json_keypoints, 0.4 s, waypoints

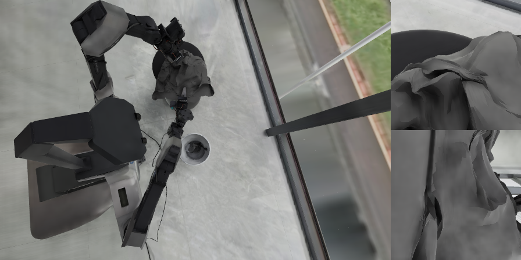R 384 260 469, 42 91 -1, 0 1 100, 21. L 405 400 552, 39 13 -91, 32 -95 0, 0. Camera 331 -94 1205, 5 16 -99, 95 -31 0
{"right": {"points": [333.6, 150.6, 470.7, 383.7, 259.4, 448.8, 383.7, 259.9, 489.8]}, "left": {"points": [358.4, 383.9, 661.0, 408.2, 390.2, 551.6, 401.8, 409.2, 551.6]}}

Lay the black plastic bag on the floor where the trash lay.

{"right": {"points": [318.2, 106.1, 530.8, 389.0, 200.2, 505.5, 390.7, 202.1, 525.3]}, "left": {"points": [328.2, 388.5, 741.5, 383.5, 397.0, 634.9, 377.2, 416.0, 635.0]}}
